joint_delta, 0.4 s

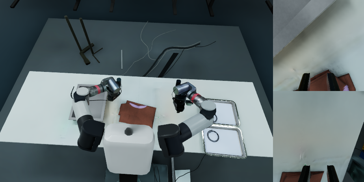R joints -74 -79 70 -89 -95 85 20, 301 -362 166, -34 -6 -94, -93 -16 34, 25. L joints -85 51 -78 -78 76 72 -13, 412 193 99, -1 9 -100, 77 -63 -7, 25. Camera -166 -33 1343, 47 2 -88, 5 -100 1

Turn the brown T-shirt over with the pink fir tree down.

R500500500500500500500501 L502399502587470515282501
